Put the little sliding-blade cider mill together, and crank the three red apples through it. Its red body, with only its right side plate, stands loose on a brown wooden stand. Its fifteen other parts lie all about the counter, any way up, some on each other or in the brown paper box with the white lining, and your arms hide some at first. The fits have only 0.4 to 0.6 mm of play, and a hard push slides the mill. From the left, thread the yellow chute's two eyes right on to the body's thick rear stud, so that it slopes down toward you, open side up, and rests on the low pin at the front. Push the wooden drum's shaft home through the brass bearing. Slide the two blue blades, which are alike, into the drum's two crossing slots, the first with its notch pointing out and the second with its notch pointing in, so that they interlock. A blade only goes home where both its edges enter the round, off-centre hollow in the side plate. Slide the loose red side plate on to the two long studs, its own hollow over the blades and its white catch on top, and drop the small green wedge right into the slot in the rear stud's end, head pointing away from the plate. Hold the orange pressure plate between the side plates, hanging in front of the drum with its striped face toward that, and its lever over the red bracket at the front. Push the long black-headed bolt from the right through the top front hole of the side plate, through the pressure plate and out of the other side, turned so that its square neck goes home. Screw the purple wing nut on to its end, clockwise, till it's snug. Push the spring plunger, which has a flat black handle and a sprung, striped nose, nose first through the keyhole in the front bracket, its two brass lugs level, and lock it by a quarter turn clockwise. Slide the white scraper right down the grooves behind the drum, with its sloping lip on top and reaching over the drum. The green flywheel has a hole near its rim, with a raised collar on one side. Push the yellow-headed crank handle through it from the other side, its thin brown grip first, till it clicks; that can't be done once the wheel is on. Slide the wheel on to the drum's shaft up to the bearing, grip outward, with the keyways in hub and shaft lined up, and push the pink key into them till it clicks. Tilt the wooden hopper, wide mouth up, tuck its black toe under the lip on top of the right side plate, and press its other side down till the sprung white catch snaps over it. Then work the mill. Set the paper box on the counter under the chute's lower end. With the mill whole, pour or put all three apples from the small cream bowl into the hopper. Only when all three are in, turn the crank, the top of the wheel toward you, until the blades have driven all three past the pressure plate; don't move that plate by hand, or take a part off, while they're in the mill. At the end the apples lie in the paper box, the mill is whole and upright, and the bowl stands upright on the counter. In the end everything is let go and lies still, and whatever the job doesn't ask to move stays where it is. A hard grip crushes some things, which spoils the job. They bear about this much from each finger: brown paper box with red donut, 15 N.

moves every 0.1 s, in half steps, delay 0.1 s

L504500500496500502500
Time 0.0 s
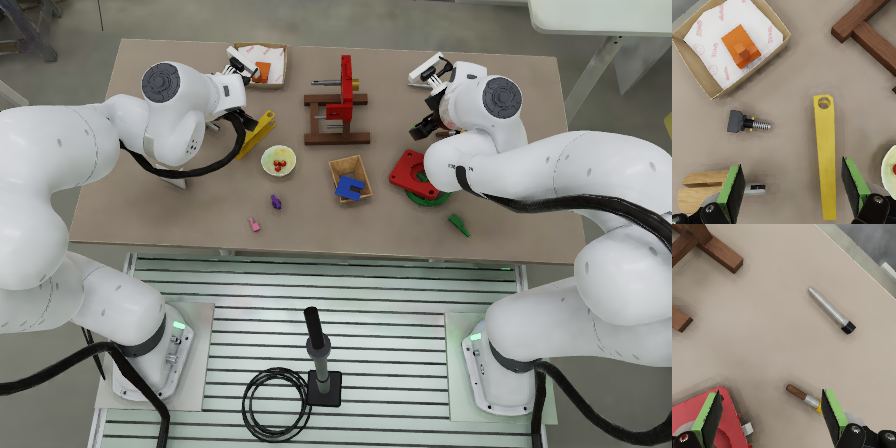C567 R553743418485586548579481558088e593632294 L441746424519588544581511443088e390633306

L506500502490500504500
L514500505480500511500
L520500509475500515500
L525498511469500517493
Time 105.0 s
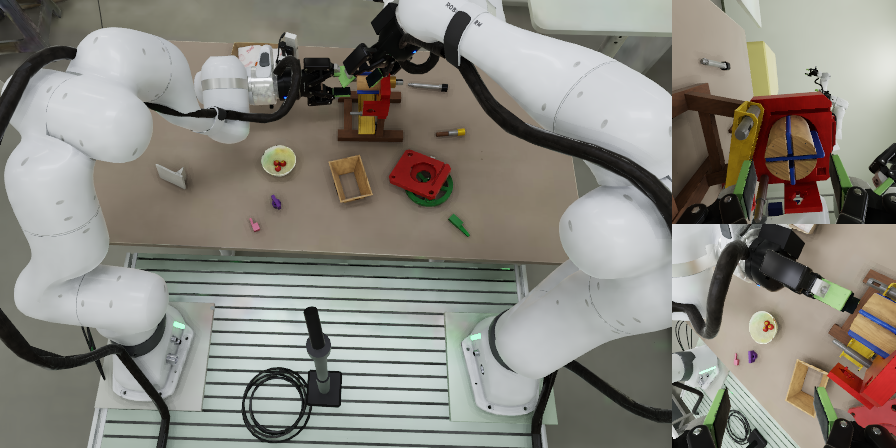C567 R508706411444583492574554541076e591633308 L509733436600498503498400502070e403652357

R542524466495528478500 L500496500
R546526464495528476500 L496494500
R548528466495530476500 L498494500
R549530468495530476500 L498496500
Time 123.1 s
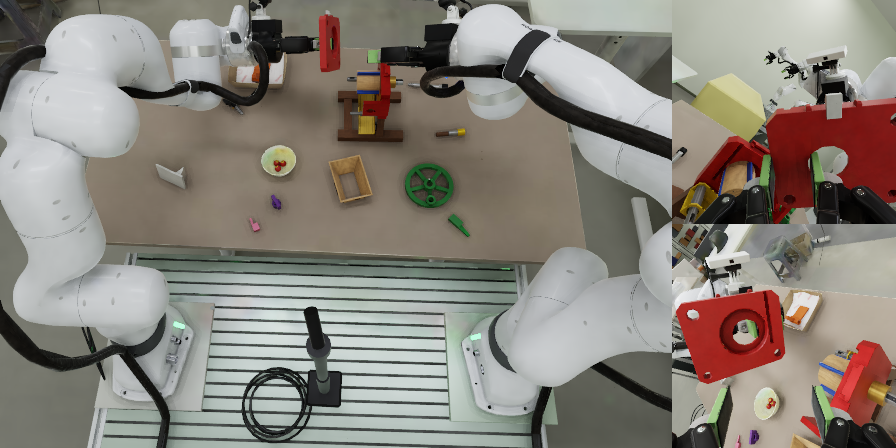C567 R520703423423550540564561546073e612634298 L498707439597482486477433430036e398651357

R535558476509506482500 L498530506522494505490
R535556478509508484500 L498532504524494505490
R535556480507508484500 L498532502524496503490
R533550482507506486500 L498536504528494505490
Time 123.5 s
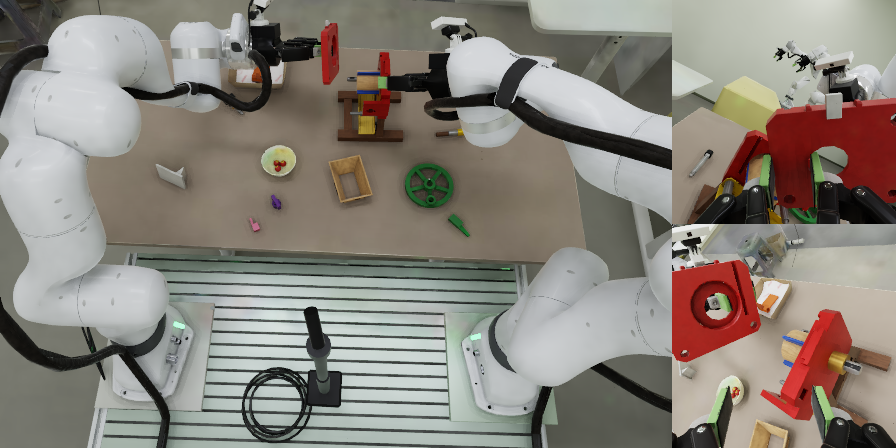C567 R528715419433557547574549546073e613634296 L497713441598487488482445418036e398652357

R529546485507506486500 L498542506532492504490
R518526491506504494500 L500544506534492504490
R504508496 L502544504534492504490
R498492502 L502544508534492506490
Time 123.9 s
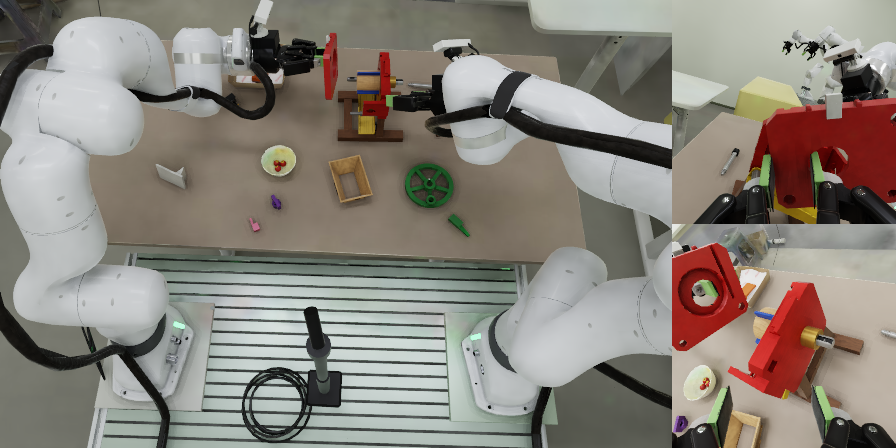C567 R532722416438560551578542545073e614634296 L497720442599492490488464408036e398653358

L502542506534492506490
L504540506532492504490
L504536506528492503490
L504526506520494503490
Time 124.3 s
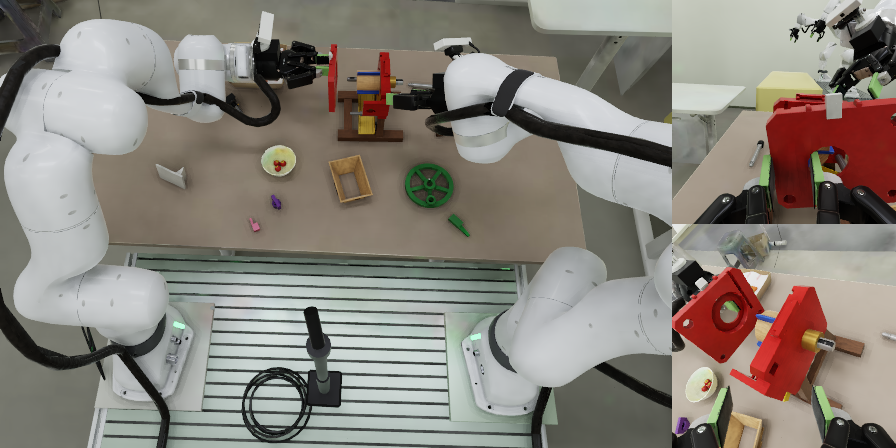C567 R532721417438559551578543546073e614634296 L497728443600497495495487401036e399654359

L508516504514496501490
L512512503512498501490
L514514503510498502490
L510512504508498502490
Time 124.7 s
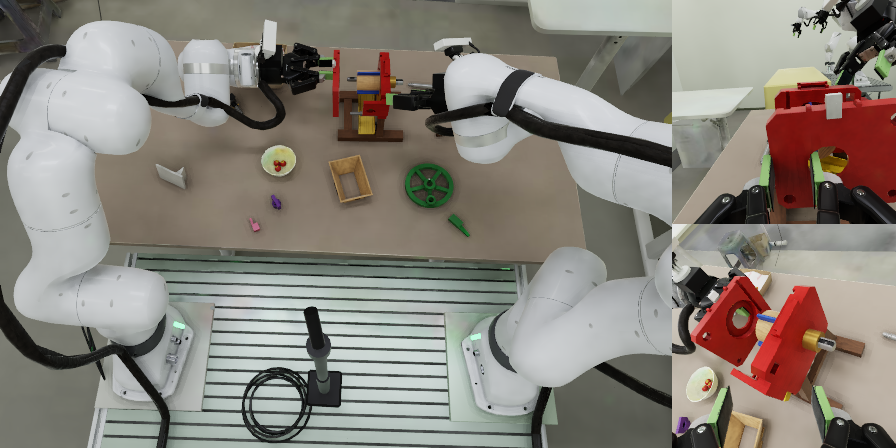C567 R532721417438559551578543546073e614634296 L499732444600498497497497400036e400654360

L510506504
L512504501
L516502501
L510502502
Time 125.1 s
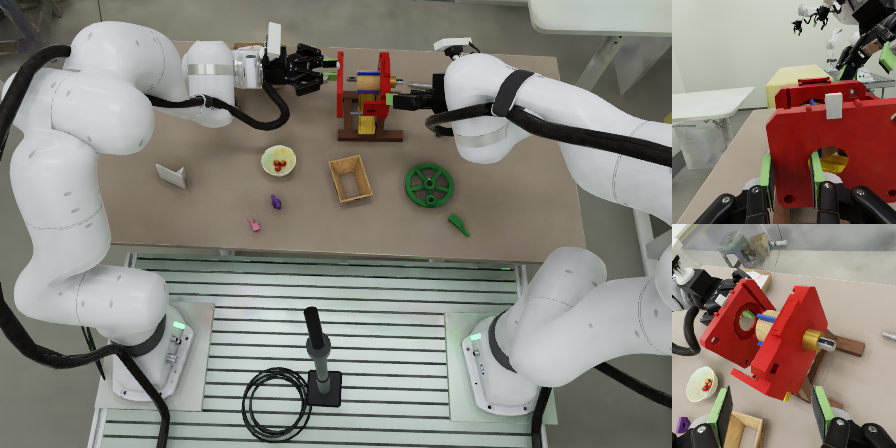C567 R532721417438559551578543546073e614634296 L501733444600499498498499400036e401655361

L504502502
hold
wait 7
L502500500502498502490
L506500498
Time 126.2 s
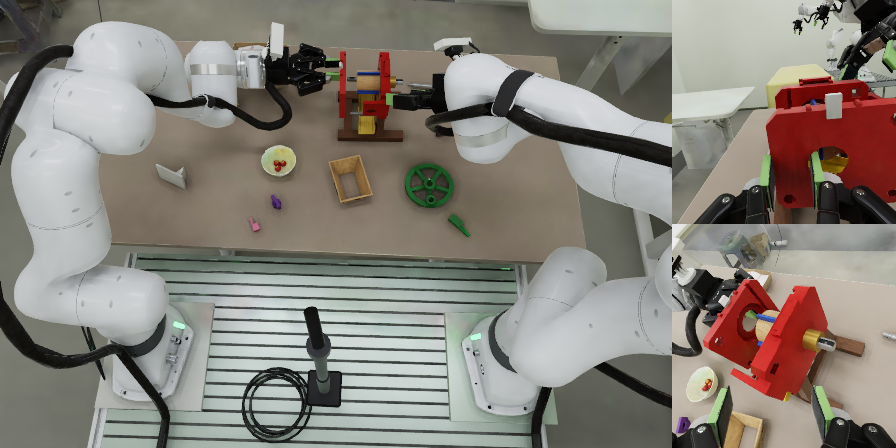C567 R532721417438559551578543546073e614634296 L502733444600499498498500400036e402655361

L508498498
L510498498
L510500500
L512500501
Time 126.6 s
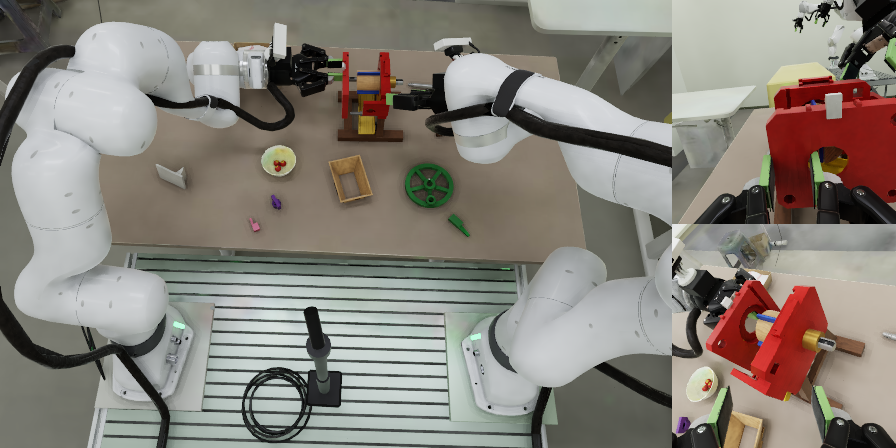C567 R532721417438559551578543546073e614634296 L504733444600500499499501400036e403655361

L514500501
L512500499
L508500500
hold
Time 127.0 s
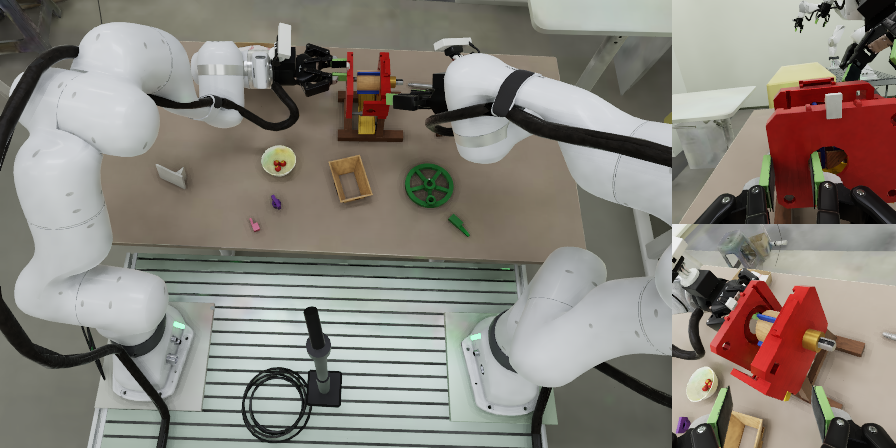C567 R532721417438559551578543546073e614634296 L506733444600500499499501400036e403656361

hold
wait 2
L506500500
L510500500
L514500499
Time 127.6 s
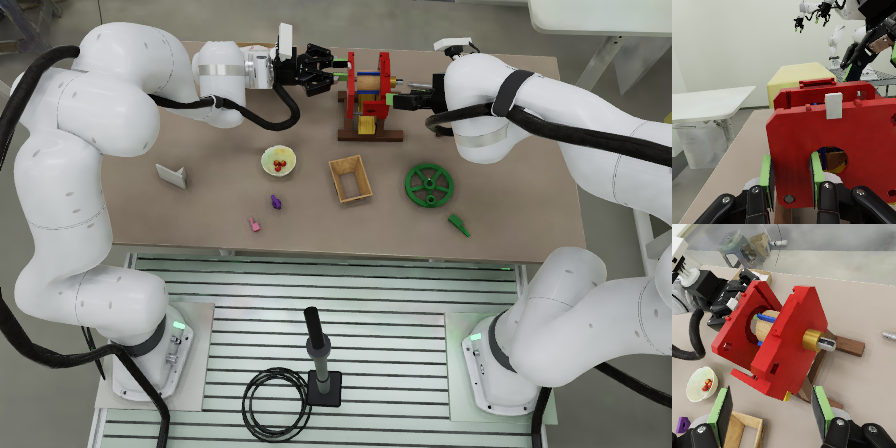C567 R532721417438559551578543546073e614634296 L507733444600500499499501400036e404656361

L516500499
L516500499
L512500499
L510500500
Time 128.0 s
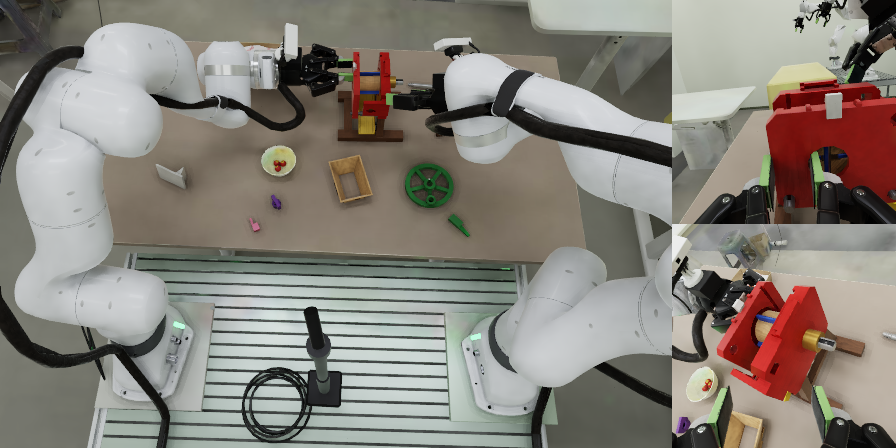C567 R532721417438559551578543546073e614634296 L510733444600500499499501400036e405656361

L508500500
L506500500
hold
hold
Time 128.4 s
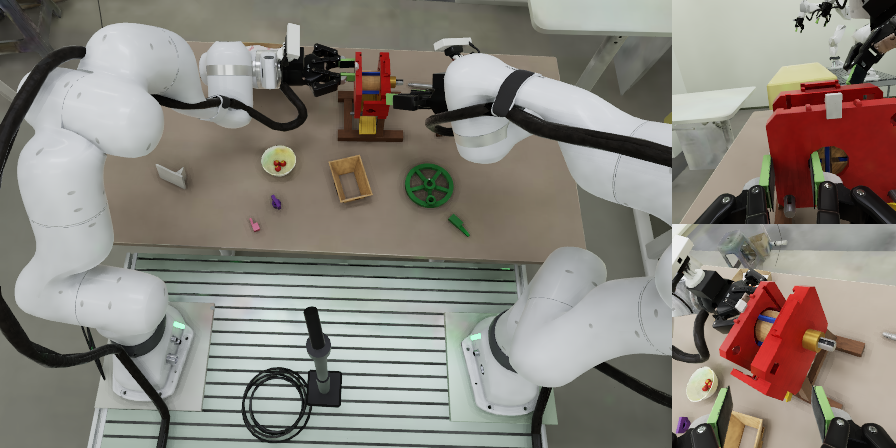C567 R532721417438559551578543546073e614634296 L511733444600500499499501400036e405657361

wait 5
R504504496498500498500 L502500500500500500516
R506506492496498496500 L502500500500500500516
R515512479494496490500 L502500500500500500516
R521514471491494486500 L502502500500500500510
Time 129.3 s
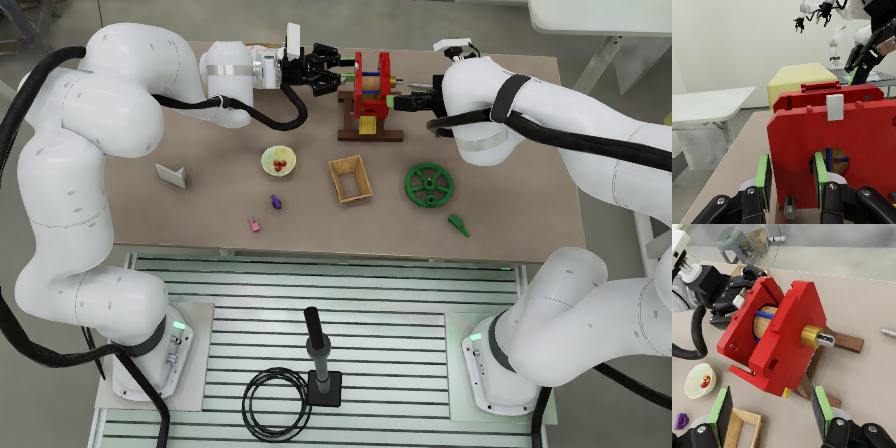C567 R532722415438561549578542546073e614634294 L511732444600500499499501400047e405657361

R530524457485492481493 L500504498
R534528450483490477493
R540530446481490475484 L492502498
R537528444483492475489 L486502499
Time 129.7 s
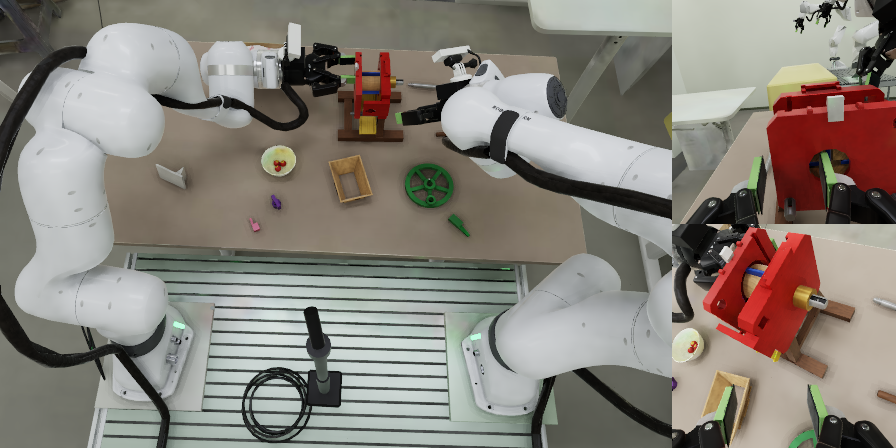C567 R538727407445574539581535547064e611634285 L512733444600500499499500400053e405657361

R526520461487494483492 L484500501
R528522461487494481489 L470496503
R532528454483490477489 L460498502
R532522460487494481492 L464498500
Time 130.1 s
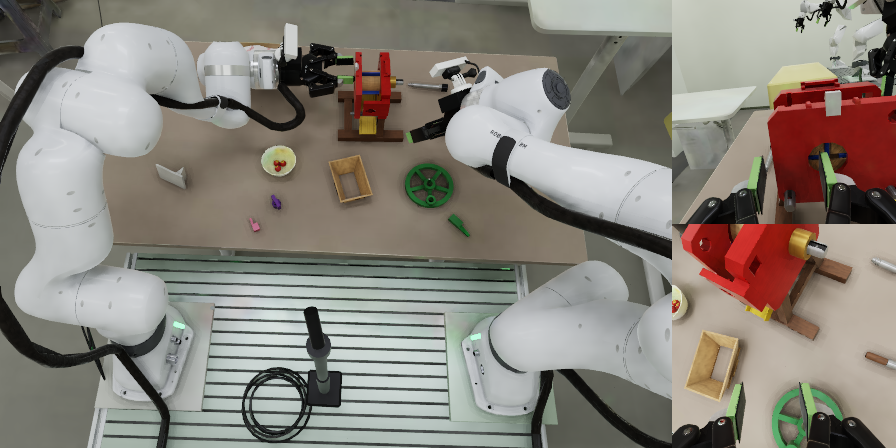C567 R544732397455585527583528549047e608635277 L509733444600500499499501400053e404656361

R530518463487494483489 L482498499
R534528452485490479489 L496498498
R530524461485494481492
R528518463487494481494 L492498502
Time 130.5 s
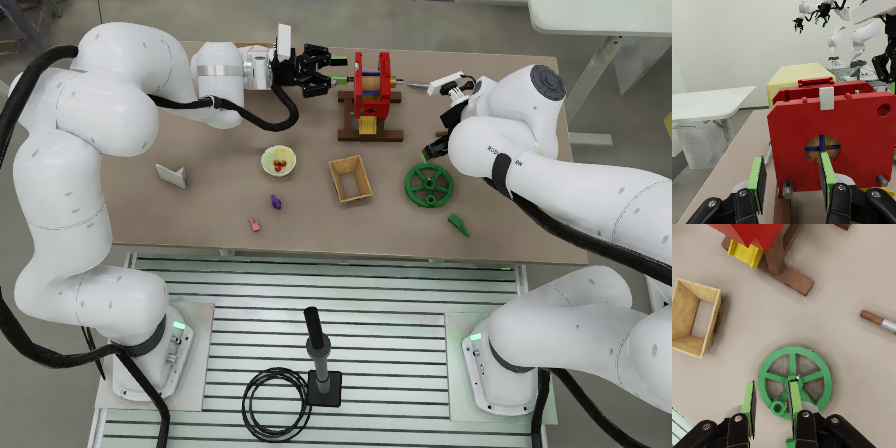C567 R551737388468593515583521551032e605636272 L506733444600500499499500400053e403656361

R534528450485490477494 L494498502
R528522461487494481500 L494498502
R528518463487494483500 L496498500
R534526452483492477500 L498500500
